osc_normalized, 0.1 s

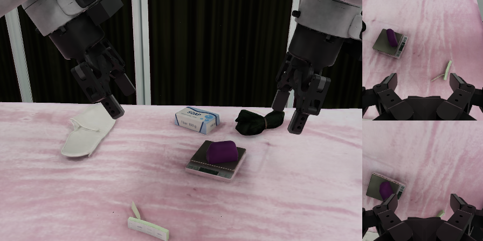R 498 -157 177, -8 24 -97, -98 -20 3, 85. L 470 118 204, 2 -51 -86, -100 -4 0, 85. Camera -133 -56 485, 88 11 -46, 13 -99 0

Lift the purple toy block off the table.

[0.068, 0.038, -0.050, 0.025, 0.001, 0.018, -1.00, 0.053, -0.050, -0.045, -0.049, 0.003, 0.006, -1.00]
